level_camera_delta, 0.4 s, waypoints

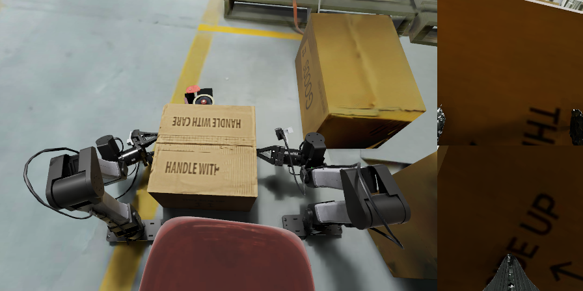R 126 739 355, -97 12 21, 21 87 46, 0. L -227 770 409, 85 13 51, 2 -97 22, 94. Camera 881, -1 89 46, 100 1 0

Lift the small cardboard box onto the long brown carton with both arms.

R493490507507501501500 L520491488503511497500
